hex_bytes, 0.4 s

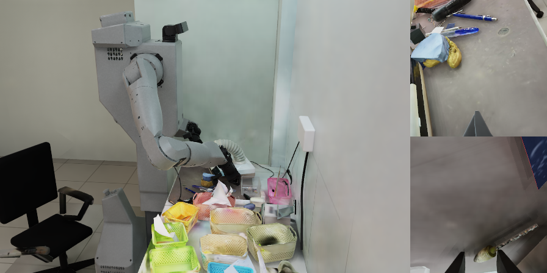R 158 867 1707, 41 85 32, -29 -21 93, 23. L -57 806 1883, 3 42 -91, -91 38 15, 0. Camera 883, 0 34 94, 100 0 0

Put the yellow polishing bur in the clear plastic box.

7CB7EE7F881A8017FFD19800800800800800800FFF
